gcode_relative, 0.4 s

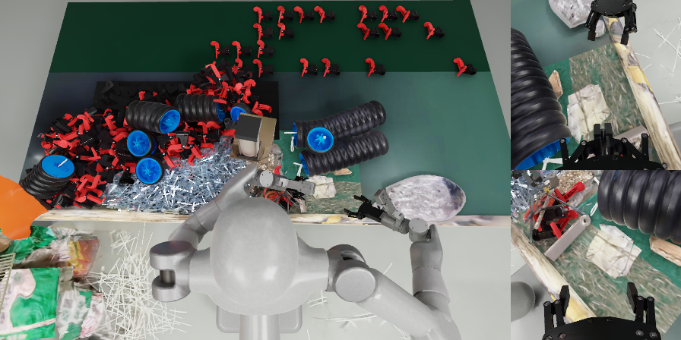R 244 -386 131, 48 68 -56, 75 -65 -15, 71. L 295 -193 181, 0 -77 -64, -96 18 -21, 5. Camera 31 0 1281, 30 2 -95, 1 -100 -1

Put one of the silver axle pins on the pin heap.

T2 G91 G1 X-9.5 Y66.8 Z-20.3 A2.8 B-1.3 C-0.4 S0.0
